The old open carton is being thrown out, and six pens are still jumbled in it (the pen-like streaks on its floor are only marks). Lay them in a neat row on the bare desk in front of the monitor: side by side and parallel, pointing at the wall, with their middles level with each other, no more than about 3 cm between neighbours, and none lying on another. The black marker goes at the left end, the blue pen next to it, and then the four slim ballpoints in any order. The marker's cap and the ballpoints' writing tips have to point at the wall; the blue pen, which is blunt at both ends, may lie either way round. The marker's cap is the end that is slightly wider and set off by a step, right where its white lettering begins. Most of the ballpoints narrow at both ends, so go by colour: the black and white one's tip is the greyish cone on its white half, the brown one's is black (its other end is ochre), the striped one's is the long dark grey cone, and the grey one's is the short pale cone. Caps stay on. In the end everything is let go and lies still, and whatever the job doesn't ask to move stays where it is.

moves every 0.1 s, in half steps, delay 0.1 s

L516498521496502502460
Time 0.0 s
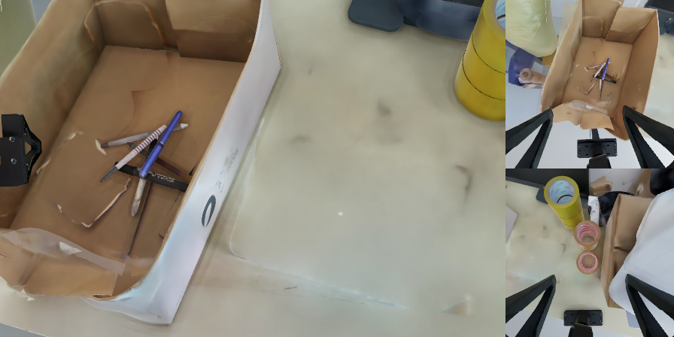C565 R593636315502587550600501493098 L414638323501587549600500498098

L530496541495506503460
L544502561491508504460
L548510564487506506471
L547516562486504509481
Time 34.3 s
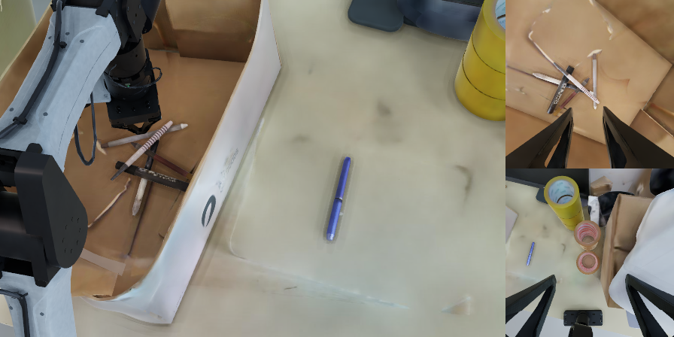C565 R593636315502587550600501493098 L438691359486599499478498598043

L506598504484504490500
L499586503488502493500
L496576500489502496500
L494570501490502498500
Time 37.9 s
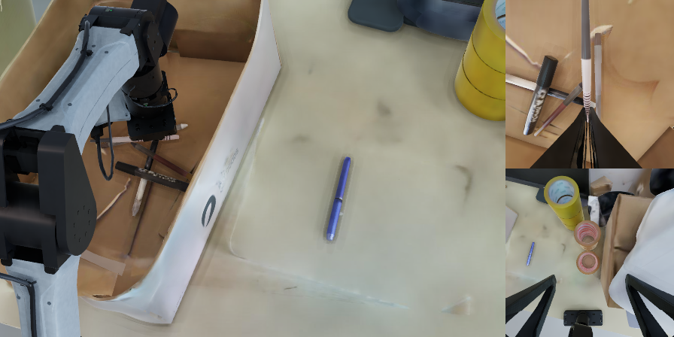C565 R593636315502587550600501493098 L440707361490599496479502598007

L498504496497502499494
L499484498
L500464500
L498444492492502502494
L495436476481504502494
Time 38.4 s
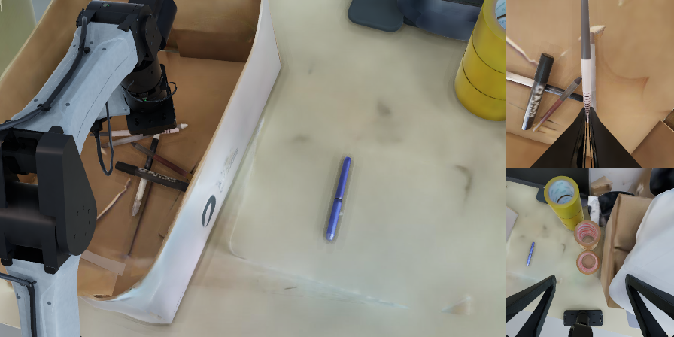C565 R593636315502587550600501493098 L441703364490600500479498598007

L493422466484506503494
L491412462490506502494
L493434466496504500494
L494454478502500499494
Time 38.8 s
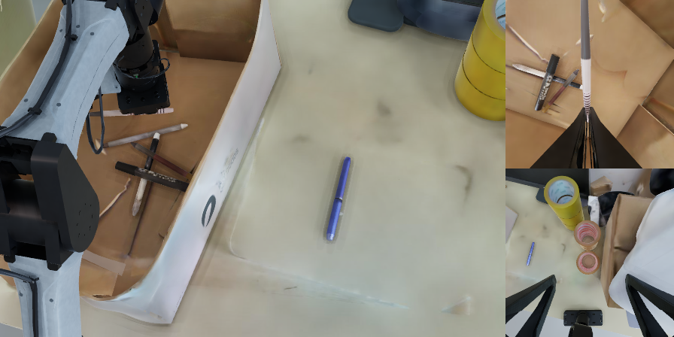C565 R593636315502587550600501493098 L441692365491600500480498598007

L496464482
L497466488
L498470492
L498472492
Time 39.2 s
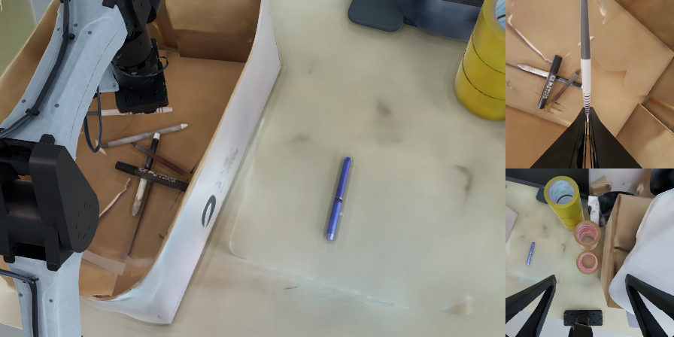C565 R593636315502587550600501493098 L441691364491600500480498598007

L498472492
L498472490
L498472490
L498472490
L498472490
L498472490
L498472490
L498474490
L498482492
L497494495
hold
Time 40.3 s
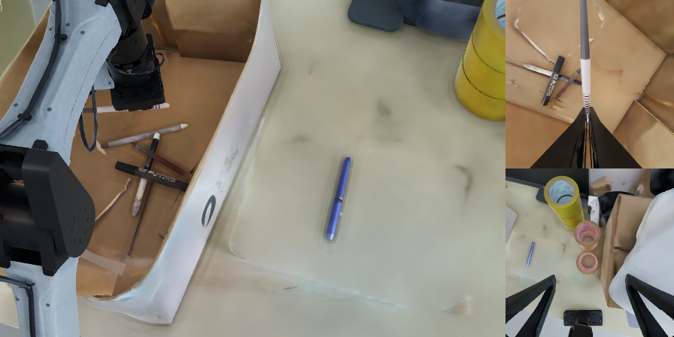C565 R593636315502587550600501493098 L441687364491600502480496598007

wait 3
L502482499506508499495
L502460499511516499495
L511428495519528498495
L518410492522540496494
L533408485523546498495
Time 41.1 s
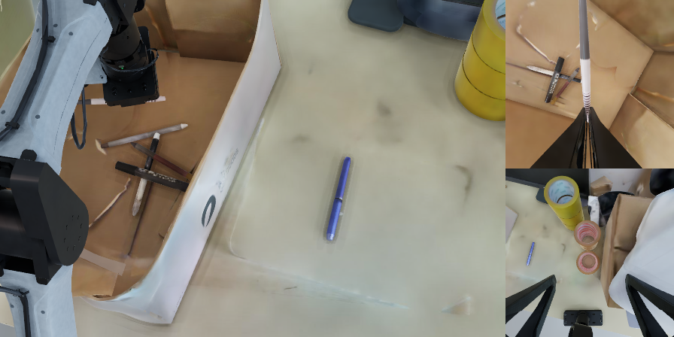C565 R593636315502587550600501493098 L441679363492599509486490598007

L546418481520552500494
L563432475515556499495
L571442471512558501495
L576448469513558500494
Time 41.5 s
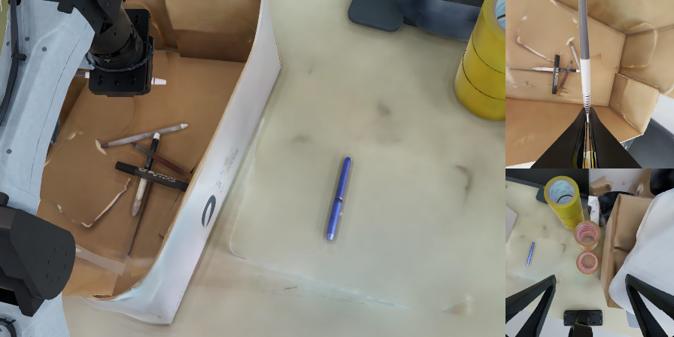C565 R593636315502587550600501493098 L446664360496598522508479597007

L582446468517558499495
L586452466516556497495
L588464466512556497495
L565488478504542500495
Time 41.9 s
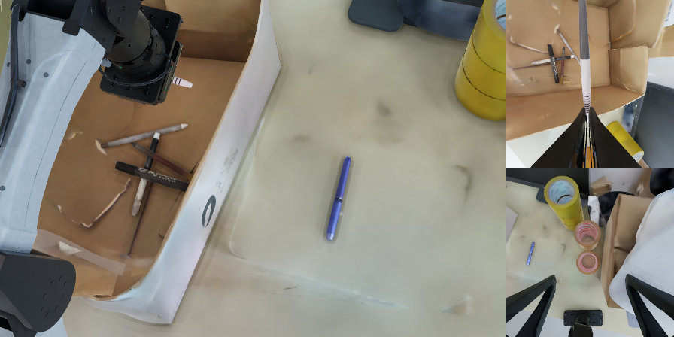C565 R593636315502587550600501493098 L458654353503596529534471590007

L568502479503542501495
L575502476504544500495
L566500480505538497495
L572502475504542498495
